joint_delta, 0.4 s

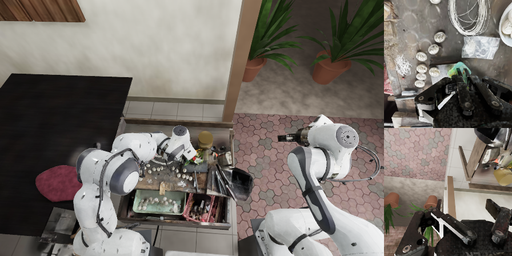R joints -5 -63 -6 -160 -1 126 -11, 349 -429 406, 49 1 -87, 0 100 1, 88. L joints -11 24 -22 -128 16 149 52, 446 63 44, 0 -1 -100, 99 -17 0, 10. Camera -85 38 1240, 54 -3 -84, -9 -100 -2

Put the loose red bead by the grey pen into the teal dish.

L504449473440483510508501
